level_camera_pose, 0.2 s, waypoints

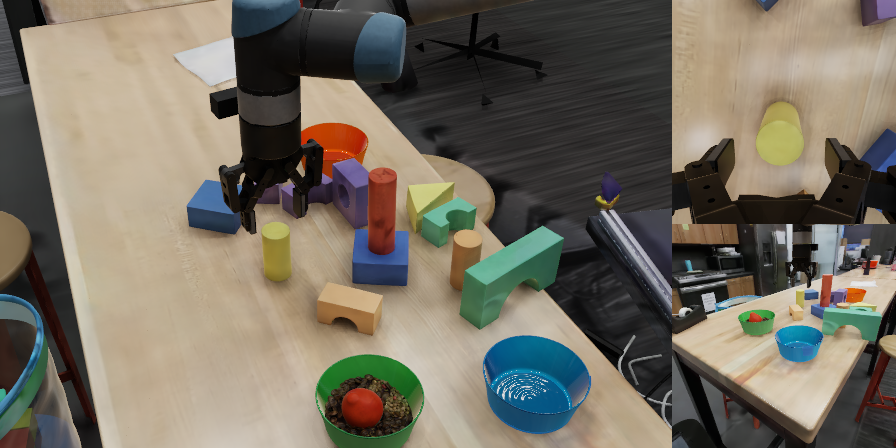R -82 628 857, -1 100 0, 86 1 51, 64. Camera 729, 0 60 80, 100 0 0
R479657464499600500586501551064

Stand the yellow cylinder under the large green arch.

R479662464499600500586501552064
